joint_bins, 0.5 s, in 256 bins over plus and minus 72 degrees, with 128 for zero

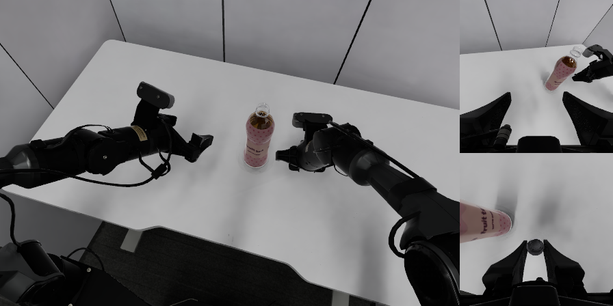R joints 29 113 -73 -4 36 18, 390 -108 75, 32 14 -94, 23 -97 -7, 29. L joints -26 76 -37 -18 1 9, 334 142 185, 71 -37 -59, -35 -92 16, 97. Camera 20 -39 696, 48 14 -86, 28 -96 0

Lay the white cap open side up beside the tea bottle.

127 139 127 126 123 128 0 133 157 129 181 83 103 252
